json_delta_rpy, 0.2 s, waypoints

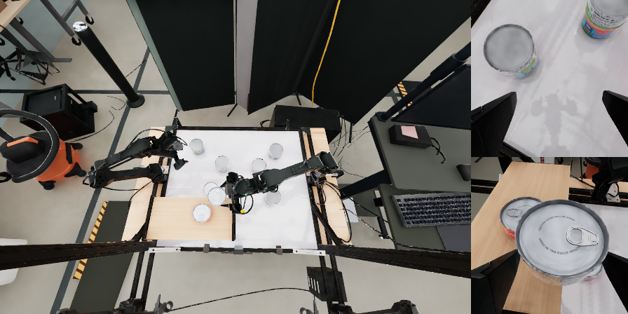R -142 62 231, -10 79 -61, 99 13 0, 79. L 94 297 151, 25 -43 -86, -87 -49 -1, 79. Camera -305 -3 1023, 41 1 -91, 2 -100 -1

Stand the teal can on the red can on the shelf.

{"right": {"position": {"x": -37.9, "y": 46.6, "z": 1.8}, "rotation": {"roll": 0.1, "pitch": 0.2, "yaw": 7.7}, "grip": 0.78}, "left": {"position": {"x": -0.1, "y": -0.3, "z": -0.6}, "rotation": {"roll": -0.4, "pitch": -0.1, "yaw": -0.4}, "grip": 1.00}}
